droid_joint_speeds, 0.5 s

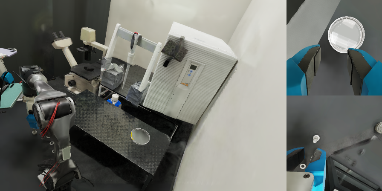R joints 67 90 -77 2 67 81, 157 32 88, 8 14 -99, 88 46 14, 26. L joints 22 67 -64 3 69 132, 250 382 97, 27 13 -95, 39 -92 -1, 44. Camera -242 -525 782, 82 19 -54, 38 -88 27

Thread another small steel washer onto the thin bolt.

[-0.07, -0.06, 0.10, 0.03, 0.03, -0.77, 0.82, 0.00, 0.00, 0.00, 0.00, 0.00, 0.00, 0.72]
